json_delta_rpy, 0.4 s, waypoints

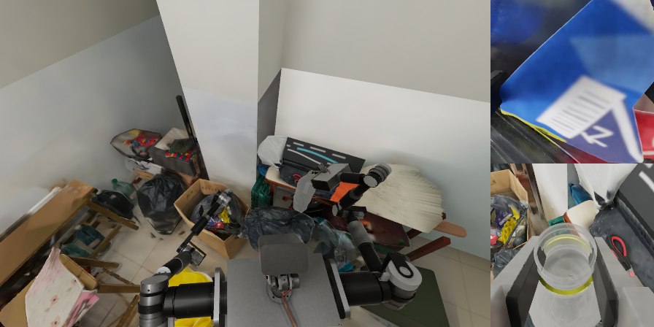R 475 -242 680, 62 42 -66, 56 -83 0, 23. L 545 351 123, -9 37 -92, 33 -86 -38, 75. Camera -88 80 1476, 63 -1 -77, -6 -100 -3

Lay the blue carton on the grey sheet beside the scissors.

{"right": {"position": {"x": 0.0, "y": 0.1, "z": 0.0}, "grip": 0.22}, "left": {"position": {"x": 2.9, "y": -10.2, "z": 45.9}, "rotation": {"roll": -0.3, "pitch": -0.6, "yaw": -0.3}, "grip": 0.89}}
